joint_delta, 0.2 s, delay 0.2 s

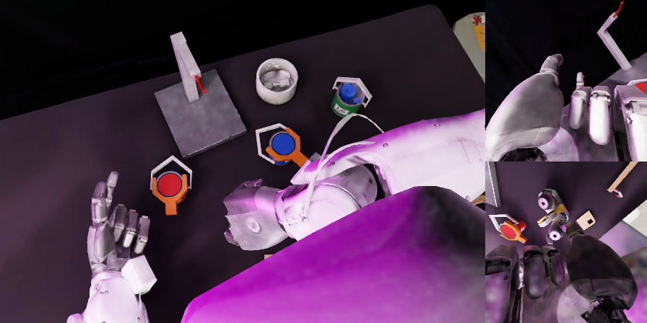R joints 89 -33 -17 121 -136 26 1, 303 29 130, 32 -10 -94, -22 -97 2, 29, tips -42 -77 194, -39 -120 199, -24 -81 96, -2 -80 90, 17 -88 80. L joints -19 -19 95 115 -18 -13 -17, 421 237 179, 75 -41 53, 51 -16 -85, 47, tips -47 69 189, -46 131 194, -24 86 93, -4 87 86, 15 92 76. Camera 187 88 795, 31 -10 -94, -31 -95 0

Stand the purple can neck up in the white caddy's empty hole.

R514530437472513461453488i500500500 L500500500500500500500503t500501500i500499500
